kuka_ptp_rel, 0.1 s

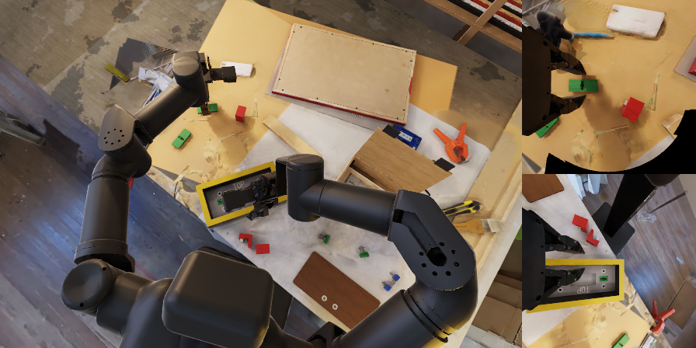R joints 53 -159 -54 -122 -63 21 38, 290 46 97, -21 26 -94, 76 64 1, 35. L joints 100 151 100 -49 -6 48 -81, 599 339 19, 0 0 -100, -87 -50 0, 53. Camera 158 -38 957, 27 9 -96, 36 -93 1

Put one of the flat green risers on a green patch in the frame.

R: GRIP(35.6)
L: PTP_REL {A1 0.11, A2 -0.37, A3 0.22, A4 -0.63, A5 0.14, A6 -0.21, A7 0.21}
L: GRIP(12.5)
